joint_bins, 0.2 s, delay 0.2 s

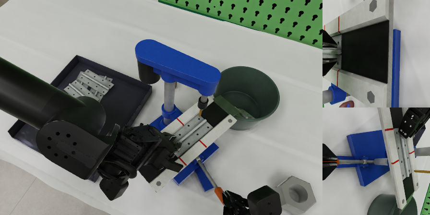R joints 11 -45 11 -123 -23 42 27, 409 -180 120, 49 59 -64, 76 -64 -1, 0. L joints -86 31 -116 -112 -61 -4 -55, 459 -8 170, 60 -24 -76, 37 93 0, 16. Camera 216 -96 772, 46 23 -86, 45 -89 0

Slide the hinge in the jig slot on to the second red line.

129 128 127 128 128 126 128 0 127 127 129 129 129 128 128 0
